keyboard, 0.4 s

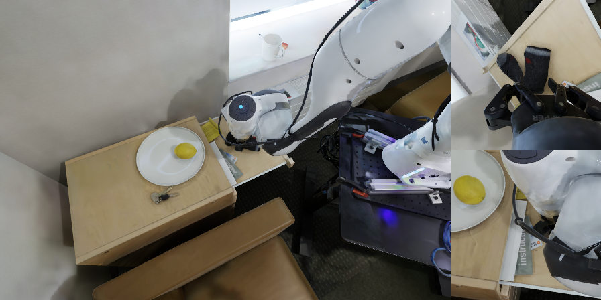R 76 725 469, 10 94 34, -21 35 -91, 68. Camera 736, 1 87 49, 100 -1 0

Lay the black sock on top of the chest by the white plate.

-
